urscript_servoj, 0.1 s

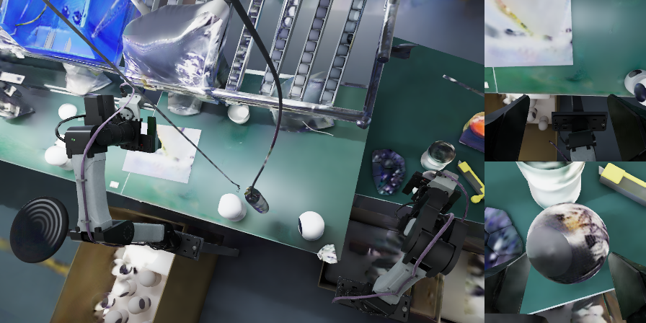R joints -18 121 33 58 0 0, 397 -472 84, 82 -27 -50, -31 -95 0, 87. L joints 12 85 110 -87 5 10, 272 391 438, 47 1 -88, 1 -100 -1, 87. Camera 54 -184 1259, 24 29 -92, 26 -94 -23
servoj([-0.3170, 2.1046, 0.5732, 1.0077, 0.0066, 0.0003]) # right
rq_move(0) # right
servoj([0.2091, 1.4856, 1.9207, -1.5243, 0.0914, 0.1816]) # left
rq_move(0) # left

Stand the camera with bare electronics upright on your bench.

servoj([-0.3159, 2.1310, 0.6216, 1.0047, -0.0027, 0.0010]) # right
